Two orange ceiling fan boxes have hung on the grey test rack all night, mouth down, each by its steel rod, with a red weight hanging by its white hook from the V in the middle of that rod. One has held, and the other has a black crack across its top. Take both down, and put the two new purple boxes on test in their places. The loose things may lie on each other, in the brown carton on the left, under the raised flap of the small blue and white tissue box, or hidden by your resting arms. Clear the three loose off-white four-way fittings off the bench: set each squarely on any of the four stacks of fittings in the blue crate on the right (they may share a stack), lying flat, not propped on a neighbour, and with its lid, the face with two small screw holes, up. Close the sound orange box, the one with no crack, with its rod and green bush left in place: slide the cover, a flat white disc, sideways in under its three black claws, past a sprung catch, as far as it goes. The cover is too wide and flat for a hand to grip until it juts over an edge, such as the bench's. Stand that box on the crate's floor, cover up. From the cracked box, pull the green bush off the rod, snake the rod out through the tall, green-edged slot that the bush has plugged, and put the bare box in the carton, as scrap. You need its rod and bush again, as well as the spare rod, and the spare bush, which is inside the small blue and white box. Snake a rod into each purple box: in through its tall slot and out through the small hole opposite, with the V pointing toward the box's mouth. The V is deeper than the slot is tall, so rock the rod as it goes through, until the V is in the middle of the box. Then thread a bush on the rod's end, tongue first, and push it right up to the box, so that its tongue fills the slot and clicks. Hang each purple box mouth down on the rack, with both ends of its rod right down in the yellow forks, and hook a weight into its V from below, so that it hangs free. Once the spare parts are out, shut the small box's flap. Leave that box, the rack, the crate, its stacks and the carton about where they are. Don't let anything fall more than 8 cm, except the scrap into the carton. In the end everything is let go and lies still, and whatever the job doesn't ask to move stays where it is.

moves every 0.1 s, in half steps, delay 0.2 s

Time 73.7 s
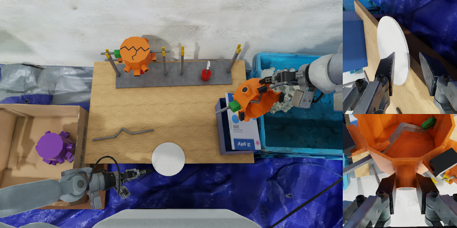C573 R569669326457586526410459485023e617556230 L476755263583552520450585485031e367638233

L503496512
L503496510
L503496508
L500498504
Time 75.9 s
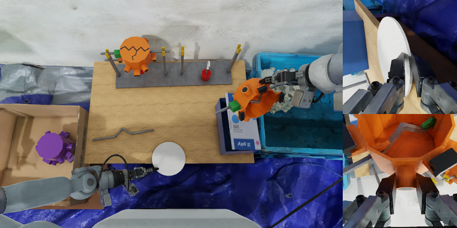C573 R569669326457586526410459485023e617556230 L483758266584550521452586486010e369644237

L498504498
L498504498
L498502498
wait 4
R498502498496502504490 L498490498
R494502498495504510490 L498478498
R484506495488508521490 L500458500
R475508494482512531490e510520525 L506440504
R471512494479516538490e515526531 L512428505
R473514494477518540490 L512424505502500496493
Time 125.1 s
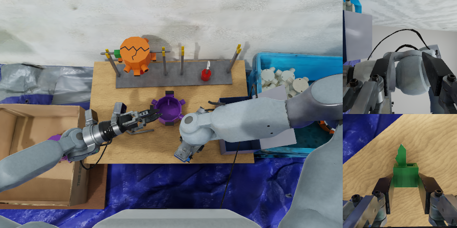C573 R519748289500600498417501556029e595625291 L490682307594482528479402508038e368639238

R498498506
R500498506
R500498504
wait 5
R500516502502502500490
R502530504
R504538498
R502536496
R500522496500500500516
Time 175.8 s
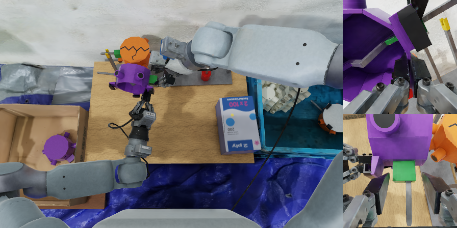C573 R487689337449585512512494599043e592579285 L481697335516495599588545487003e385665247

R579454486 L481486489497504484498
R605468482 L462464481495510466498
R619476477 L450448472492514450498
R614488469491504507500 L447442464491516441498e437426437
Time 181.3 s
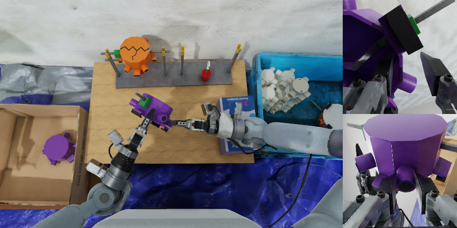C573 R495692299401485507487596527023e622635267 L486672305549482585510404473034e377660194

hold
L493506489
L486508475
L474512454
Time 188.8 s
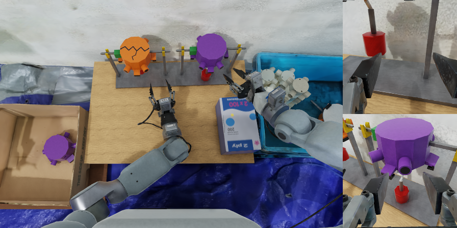C573 R552705351452539579585499552045e638618240 L487734357477501597597499523065e436700232

hold
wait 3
L492502503500502500500
L482502503500506500500
L462500505498514500500
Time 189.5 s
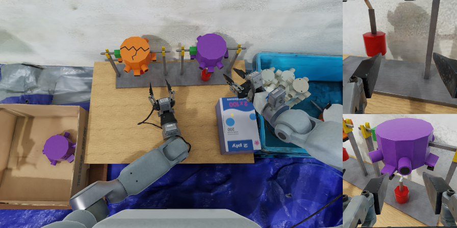C573 R552705351452538579585499553045e638618240 L486734357478501597597499522065e434700232

L446498506496518498500
L432498507496520498500
L435494509496524498500
L445496520498520500500
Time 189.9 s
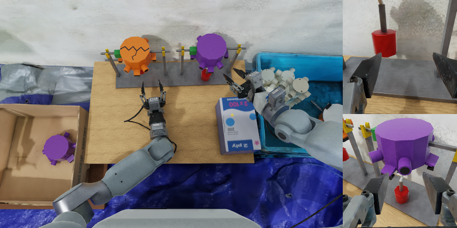C573 R552705351452538579585499553045e638618240 L477735358488503599599499512065e422697231

L459494533500512500500
L484494545500506500500
L490498553
L500500550
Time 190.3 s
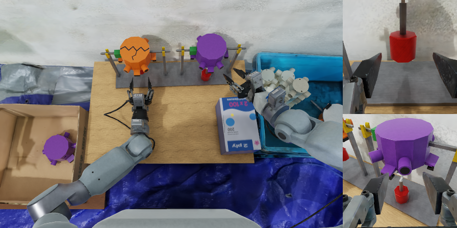C573 R552705351452538579585499553045e638618240 L468735362499505600600499501065e409692230

L502502544
L499502532
L500502524
L503502512500500500460
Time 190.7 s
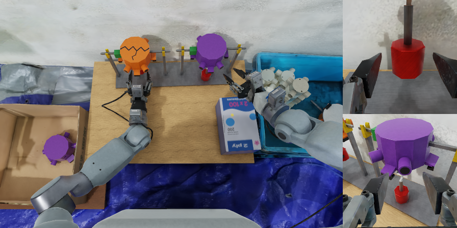C573 R552705351452538579585499553045e638618240 L467735372500505600600499500065e411691236

L502500506500500498460
L502500502500500498460
L502498502500500500460
L502498502500500500460
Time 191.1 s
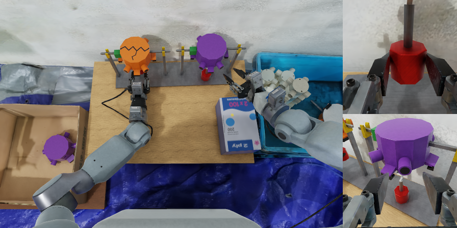C573 R552705351452538579585499553045e638618240 L467735374500505600600499500042e412692238

L502498502500500500460
hold
hold
hold
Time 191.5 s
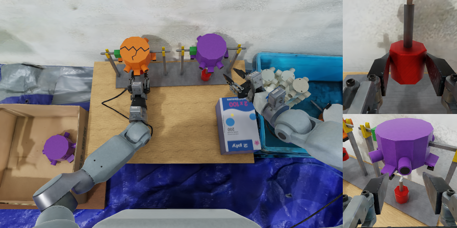C573 R552705351452538579585499553045e638618240 L467735374500505600600499500042e413692238

hold
L500494500
L500490500
L502480500
L502470500
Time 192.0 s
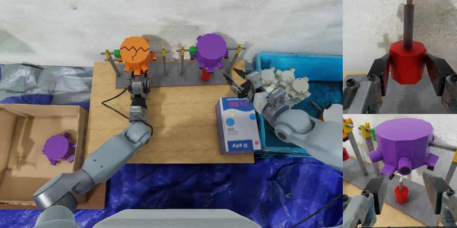C573 R552705351452538579585499553045e638618240 L467735374500505600600499501042e412691238

L502468500
L500472502
L500482500
L498486500
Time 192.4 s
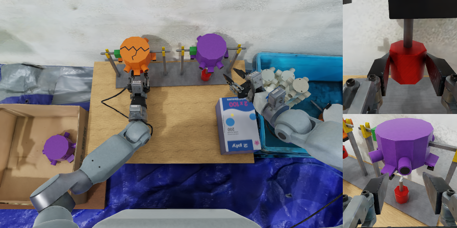C573 R552705351452538579585499553045e638618240 L467732374500506600600500500042e411691238

L500490496
L499490490
L501490482
L500490476
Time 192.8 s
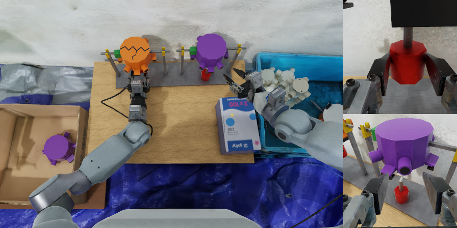C573 R552705351452538579585499553045e638618240 L467732373500506600600499501042e410691237

L502490478
L505490484
L504488494
L502488498
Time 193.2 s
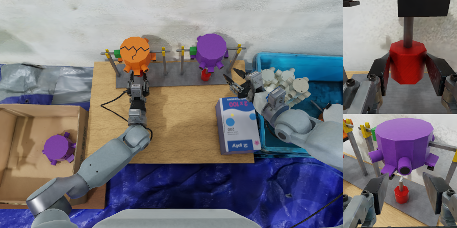C573 R552705351452538579585499553045e638618240 L466732370499506600600499501042e409690235

L502488500
L502488500
L502490500
L502490500
L500492500
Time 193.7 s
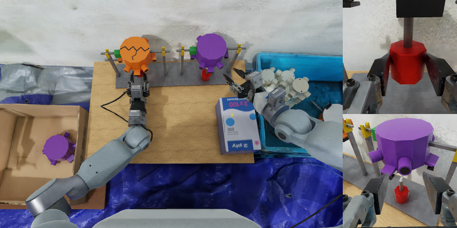C573 R552705351452538579585499553045e638618240 L467732369499506600600499501042e408690234

L500494500
hold
hold
hold
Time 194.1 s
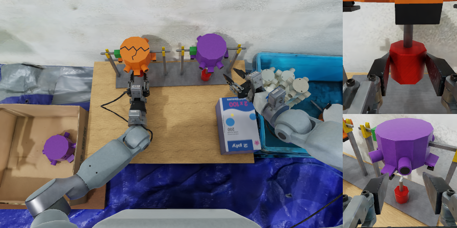C573 R552705351452538579585499553045e638618240 L467731369500505600600499500042e408690234

hold
L500512500
L500524500
L500546500
L504558500
L502560498494500500490
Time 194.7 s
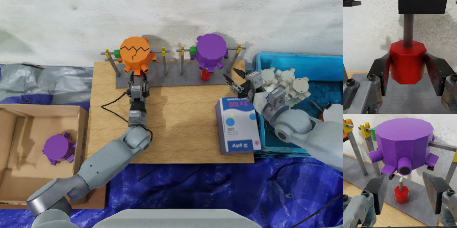C573 R552705351452538579585499553045e638618240 L467733369499504600600499501042e409691234

L500556498488500501490
L500542500488500501490
L504534500490502501490
L504520502496502500524
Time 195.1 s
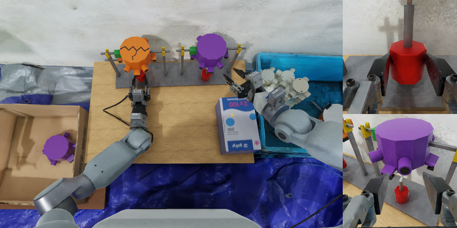C573 R552705351452538579585499553045e638618240 L466743368499509600600499501042e413693235

L502510502498500500524e510506495
L502504502500500500521e510506495
L500514496496500500507
L501518492
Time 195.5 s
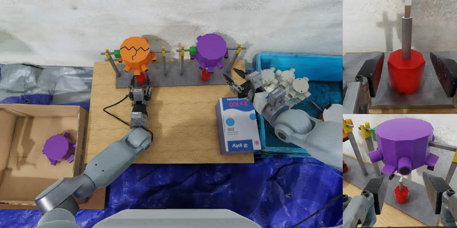C573 R552705351452538579585499553045e638618240 L467745369500510599600499500058e414693235

L502518494
L502512494
L500510496
L500506498
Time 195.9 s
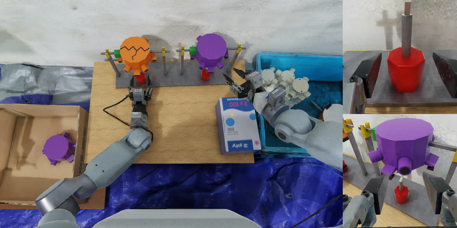C573 R552705351452538579585499553045e638618240 L467745369500511599600499500064e414693234

hold
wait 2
L501500490
L501498482
L501494458
